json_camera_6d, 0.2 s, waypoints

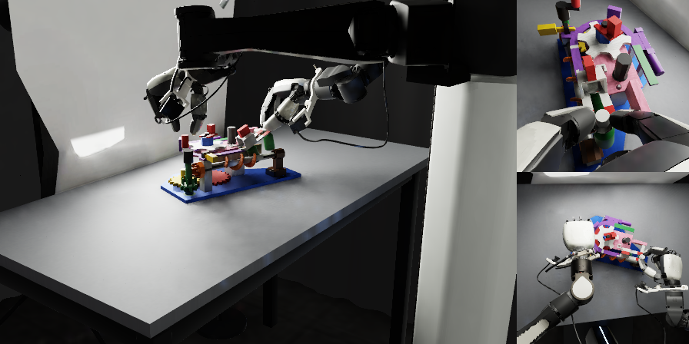R 18 -120 1510, -71 71 -2, -36 -33 87, 12, tips -13 -91 78, -13 -52 82, -23 -74 14, -41 -74 7, -58 -73 -5. L -170 -99 1384, 17 80 57, -87 -16 48, 30, tips 11 -100 79, 13 -44 78, 18 -72 14, 35 -73 4, 53 -71 -3. Camera 492, 0 -95 -31
{"right": {"position": [0.018, -0.120, 1.510], "rotation": [-0.611, -0.625, -0.486, -0.359, -0.328, 0.874], "gripper": 0.012, "thumb": [-0.013, -0.091, 0.078], "index": [-0.013, -0.052, 0.082], "middle": [-0.023, -0.074, 0.014], "ring": [-0.041, -0.074, 0.007], "little": [-0.058, -0.073, -0.005]}, "left": {"position": [-0.170, -0.099, 1.384], "rotation": [-0.471, 0.575, -0.669, -0.866, -0.156, 0.476], "gripper": 0.030, "thumb": [0.011, -0.100, 0.079], "index": [0.013, -0.044, 0.078], "middle": [0.018, -0.072, 0.014], "ring": [0.035, -0.073, 0.004], "little": [0.053, -0.071, -0.003]}}

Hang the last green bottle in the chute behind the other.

{"right": {"position": [0.013, -0.117, 1.506], "rotation": [-0.610, -0.626, -0.486, -0.361, -0.327, 0.874], "gripper": 0.000, "thumb": [-0.013, -0.091, 0.078], "index": [-0.013, -0.052, 0.082], "middle": [-0.023, -0.074, 0.014], "ring": [-0.041, -0.074, 0.007], "little": [-0.058, -0.073, -0.005]}, "left": {"position": [-0.170, -0.099, 1.384], "rotation": [-0.471, 0.575, -0.669, -0.866, -0.155, 0.476], "gripper": 0.036, "thumb": [0.011, -0.099, 0.078], "index": [0.013, -0.044, 0.078], "middle": [0.018, -0.072, 0.014], "ring": [0.035, -0.073, 0.004], "little": [0.053, -0.071, -0.003]}}
